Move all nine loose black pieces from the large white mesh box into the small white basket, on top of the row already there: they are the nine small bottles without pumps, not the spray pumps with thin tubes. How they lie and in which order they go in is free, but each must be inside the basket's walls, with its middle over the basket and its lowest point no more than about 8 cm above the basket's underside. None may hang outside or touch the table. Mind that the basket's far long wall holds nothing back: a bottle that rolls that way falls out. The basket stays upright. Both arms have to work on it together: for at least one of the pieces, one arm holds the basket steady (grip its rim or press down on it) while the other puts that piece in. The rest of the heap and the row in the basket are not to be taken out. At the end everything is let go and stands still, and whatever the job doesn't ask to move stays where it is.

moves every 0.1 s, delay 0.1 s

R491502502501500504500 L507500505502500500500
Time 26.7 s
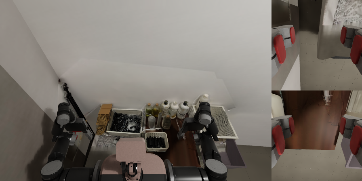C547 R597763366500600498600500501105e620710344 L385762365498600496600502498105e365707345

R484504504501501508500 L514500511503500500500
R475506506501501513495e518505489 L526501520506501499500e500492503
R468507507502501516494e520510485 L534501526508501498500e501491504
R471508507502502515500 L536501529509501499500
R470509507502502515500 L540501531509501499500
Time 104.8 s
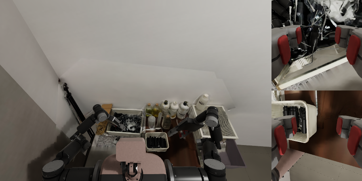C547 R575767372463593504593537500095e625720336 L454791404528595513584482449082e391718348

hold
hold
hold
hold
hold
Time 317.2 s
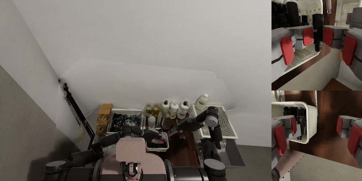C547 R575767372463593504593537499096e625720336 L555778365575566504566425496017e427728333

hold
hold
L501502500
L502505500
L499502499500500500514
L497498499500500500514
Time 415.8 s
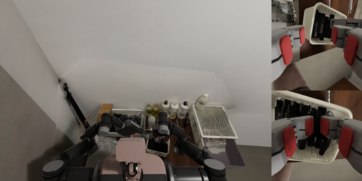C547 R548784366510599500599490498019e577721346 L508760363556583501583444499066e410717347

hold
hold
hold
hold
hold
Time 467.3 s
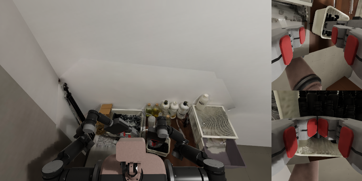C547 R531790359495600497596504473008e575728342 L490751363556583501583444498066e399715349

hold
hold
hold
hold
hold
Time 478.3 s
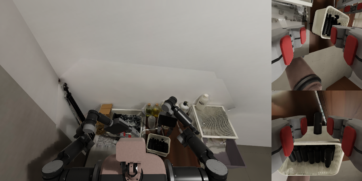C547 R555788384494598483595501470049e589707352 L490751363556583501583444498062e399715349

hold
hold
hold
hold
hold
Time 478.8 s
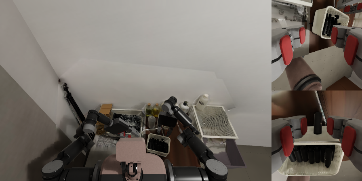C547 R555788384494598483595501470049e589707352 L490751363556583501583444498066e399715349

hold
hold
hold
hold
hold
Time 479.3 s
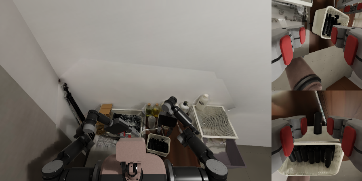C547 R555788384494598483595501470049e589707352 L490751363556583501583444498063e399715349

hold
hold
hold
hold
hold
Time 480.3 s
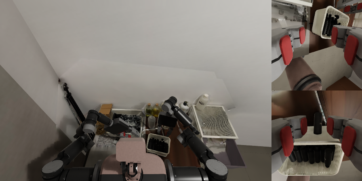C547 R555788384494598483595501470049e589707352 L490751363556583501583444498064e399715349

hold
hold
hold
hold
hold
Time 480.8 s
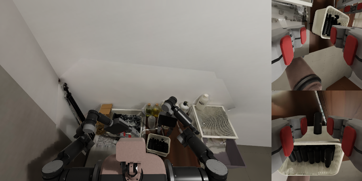C547 R555788384494598483595501470049e589707352 L490751363556583501583444498063e399715349

hold
hold
hold
hold
hold
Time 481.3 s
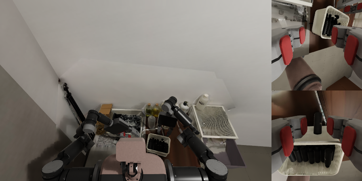C547 R555788384494598483595501470049e589707352 L490751363556583501583444498066e399715349

hold
hold
hold
hold
hold
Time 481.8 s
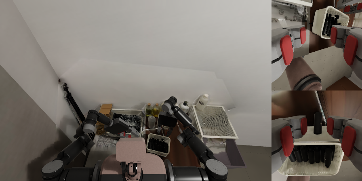C547 R555788384494598483595501470049e589707352 L490751363556583501583444498062e399715349

hold
hold
hold
hold
hold
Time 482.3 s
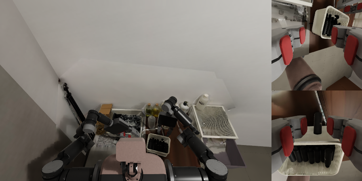C547 R555788384494598483595501470049e589707352 L490751363556583501583444498066e399715349

hold
hold
hold
hold
hold
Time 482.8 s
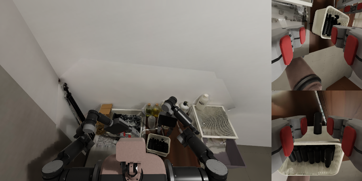C547 R555788384494598483595501470049e589707352 L490751363556583501583444498063e399715349

hold
hold
hold
R500501500
R500502500
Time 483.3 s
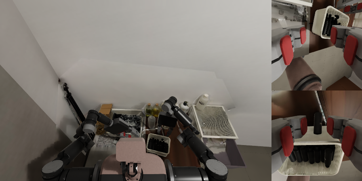C547 R555788384494598483595501470049e589707352 L490751363556583501583444498064e399715349

R500503500
R500503500
R500502499
R500502499
R500503500
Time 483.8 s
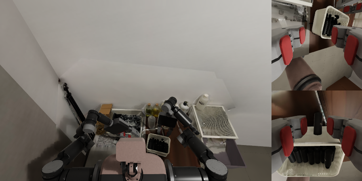C547 R555789383494598483595501470049e589708351 L490751363556583501583444498064e399715349

R500503500
R500503500
R500502499
R500502499
R501503500
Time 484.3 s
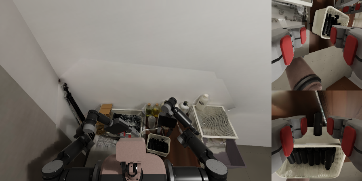C547 R555790383494598483595501470049e589709351 L490751363556583501583444498063e399715349

R501503500
R500502500
R500502500
R500503499
R500503499
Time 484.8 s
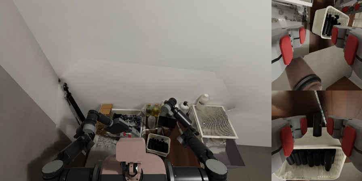C547 R555791383494598483595501470049e590709351 L490751363556583501583444498066e399715349

R500502500499500500495
R500502500499500500495
R501502499
R500502500
R500503500
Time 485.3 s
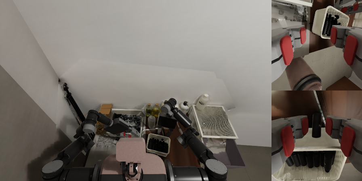C547 R556793383494598482595500469044e590710351 L490751363556583501583444498062e399715349

R500503499
R500503499
R500502500
R500502500
R500503500
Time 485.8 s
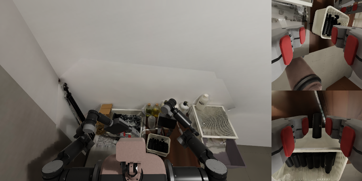C547 R556794383494598482595501470042e590710351 L490751363556583501583444498066e399715349

R500503500
R500502499
R500502499
R501503500
R501503500
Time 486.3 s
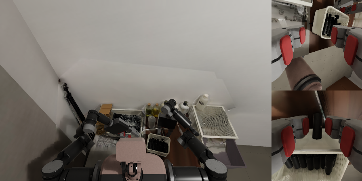C547 R555795382494598482595501470042e590711351 L490751363556583501583444498063e399715349

hold
R500502500
R500502500
R500502499
R500503499
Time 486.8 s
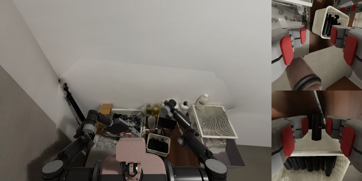C547 R556796382494598482595501470044e590712350 L490751363556583501583444498064e399715349

R500503500
R500502500
R500502499
R500503499
R500503500
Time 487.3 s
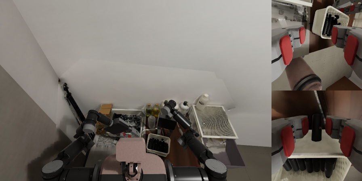C547 R556797382494598482595501470042e590713350 L490751363556583501583444498064e399715349

R500503500
hold
hold
hold
hold
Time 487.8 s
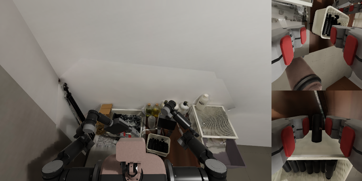C547 R555798382494598483595501470042e590713350 L490751363556583501583444498063e399715349

hold
hold
hold
hold
hold
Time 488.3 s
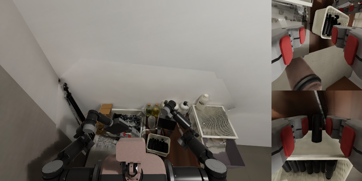C547 R555798382494598483595501470044e590713350 L490751363556583501583444498066e399715349

hold
hold
hold
hold
hold
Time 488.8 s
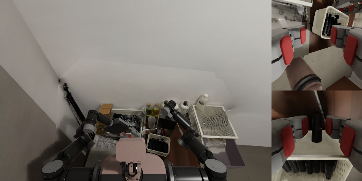C547 R555798382494598483595501470042e590713350 L490751363556583501583444498062e399715349

hold
hold
hold
hold
hold
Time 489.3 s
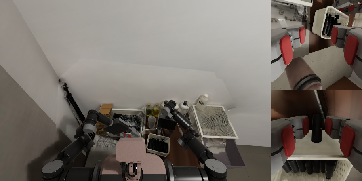C547 R555798382494598483595501470042e590713350 L490751363556583501583444498066e399715349

hold
hold
hold
hold
hold
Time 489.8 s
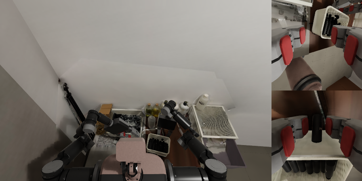C547 R555798382494598483595501470044e590713350 L490751363556583501583444498063e399715349

hold
hold
hold
hold
hold
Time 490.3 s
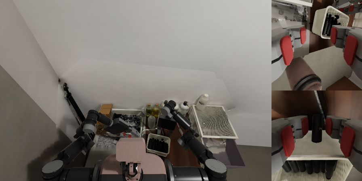C547 R555798382494598483595501470043e590713350 L490751363556583501583444498064e399715349

hold
hold
hold
R500500500500501499490
R500500500501502499493
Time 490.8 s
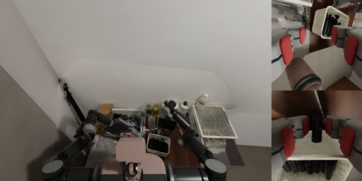C547 R556798382494598483595500469035e590714350 L490751363556583501583444498064e399715349

R500500500501501500496
R500501499
R500502500500500500495
R500503500
R500502499
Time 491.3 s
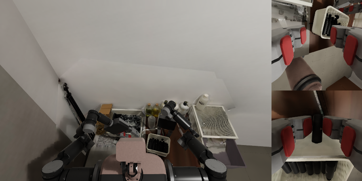C547 R556799382494598483595500469022e590714350 L490751363556583501583444498063e399715349

R500502499
R500502500500501500496
R500502500500501500495
hold
hold
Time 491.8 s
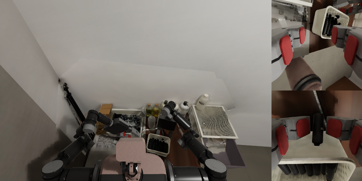C547 R556800382494598483595500469016e590715350 L490751363556583501583444498066e399715349

R501498503502500499500
R502497507503500499500
R503496510505500499500
R504495511506501498500
R504495512508500497500
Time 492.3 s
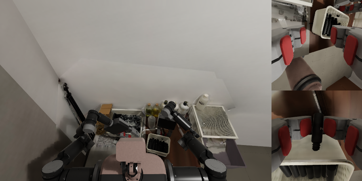C547 R556798385495599488595501469016e591715349 L490751363556583501583444498062e399715349

R504494514509500497500
R503488510507500498500
R502481506504500499500
R500469503
R498460500
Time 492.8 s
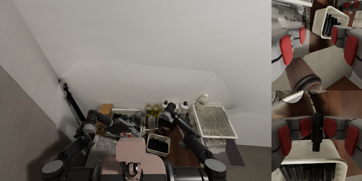C547 R559792390500600499595499469016e592715349 L490751363556583501583444498066e399715349

R497459500
R498461500
R499472500
R499482500
R499492500
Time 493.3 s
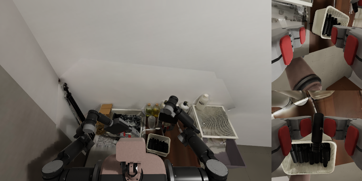C547 R558773390500600500595500469016e590704352 L490751363556583501583444498063e399715349

R500498500
hold
hold
hold
hold
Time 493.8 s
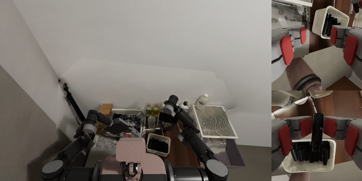C547 R558772389500600499595500469016e589703352 L490751363556583501583444498064e399715349

hold
hold
hold
hold
hold
